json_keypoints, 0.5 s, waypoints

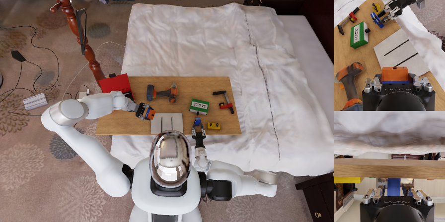R 469 -180 173, 100 6 2, -6 100 0, 43. L 463 134 262, 19 -56 -81, -86 31 -41, 60. Camera -168 6 1376, 51 2 -86, 5 -100 1
{"right": {"points": [348.9, -186.9, 170.9, 470.6, -210.9, 173.3, 466.7, -148.3, 173.1]}, "left": {"points": [439.9, 201.1, 358.5, 428.3, 146.2, 245.1, 496.8, 121.5, 278.3]}}

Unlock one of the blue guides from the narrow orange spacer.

{"right": {"points": [331.9, -234.5, 261.5, 453.4, -256.2, 248.5, 448.6, -193.3, 253.5]}, "left": {"points": [440.0, 201.2, 358.5, 445.7, 140.0, 253.5, 479.5, 127.8, 269.9]}}
